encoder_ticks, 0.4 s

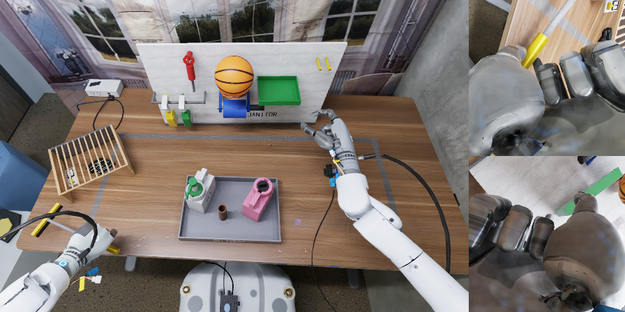R joints -46 -54 -29 -112 24 -18 -31, 661 -215 230, 63 65 -42, -72 70 0, 45, tips -61 -132 236, -57 -186 238, -27 -138 139, -6 -140 136, 14 -147 129. L joints 131 61 -40 -133 67 -2 -24, 322 411 56, 16 51 -85, 97 -24 4, 15, tips -57 144 234, -58 170 236, -27 136 142, -7 138 139, 12 145 130. Camera 152 3 853, 52 1 -85, 2 -100 -1
1528,1433,1716,779,2319,1846,1699,45,-61,-132,236,-57,-186,238,-27,-138,139,-6,-140,136,14,-147,129,3540,2738,1596,533,2808,2021,1773,15,-57,144,234,-58,170,236,-27,136,142,-7,138,139,12,145,130

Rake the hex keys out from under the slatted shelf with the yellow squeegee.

1528,1433,1716,779,2319,1846,1699,47,-61,-132,236,-57,-185,238,-27,-138,139,-6,-140,136,14,-147,129,3657,2717,1488,530,2927,1827,1989,0,-57,143,235,-58,170,236,-27,136,142,-7,138,139,12,145,130
